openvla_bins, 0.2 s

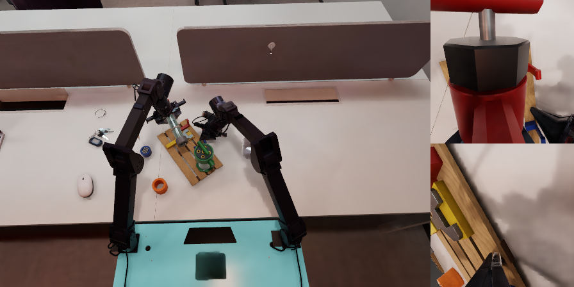R -63 -20 1088, -59 50 63, 80 28 53, 0. L -185 -100 1008, 10 33 94, 89 -46 7, 34. Camera 968, -1 -48 -88

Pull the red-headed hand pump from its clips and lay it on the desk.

128 128 128 128 127 128 0 123 137 115 133 135 144 0
